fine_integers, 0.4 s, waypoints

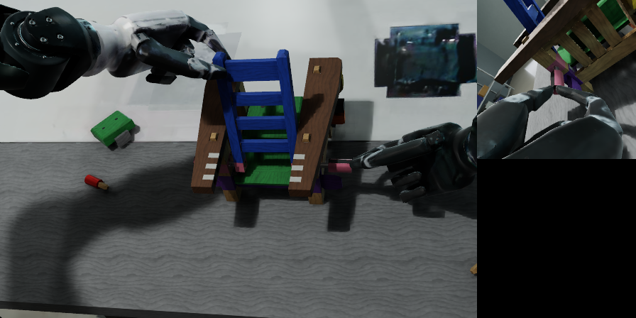R 457 -119 77, -17 97 -19, 70 -2 -71, 3, tips 3 96 171, 6 125 181, -7 91 119, -28 92 121, -46 95 119. L 485 18 214, -13 -87 -48, 98 -3 -21, 13, tips 14 109 162, 16 147 169, 22 103 108, 41 105 108, 58 110 105. Camera -27 -184 720, 58 25 -77, 16 -97 -19
45681,-11946,7670,-15916,-8038,-4186,305,267,9560,17059,552,12508,18092,-735,9056,11914,-2752,9233,12149,-4588,9497,11929,48543,1753,21421,15496,16948,-11327,1279,1364,10872,16233,1599,14746,16890,2173,10276,10794,4125,10536,10843,5792,10991,10464

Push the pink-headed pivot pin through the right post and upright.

45549,-12374,7670,-15475,-8529,-4392,179,262,9545,17064,552,12520,18097,-735,9057,11908,-2751,9233,12148,-4588,9497,11928,48510,1691,21410,15503,16897,-11383,0,1364,10852,16240,1598,14699,16878,2173,10276,10793,4125,10536,10843,5792,10992,10464
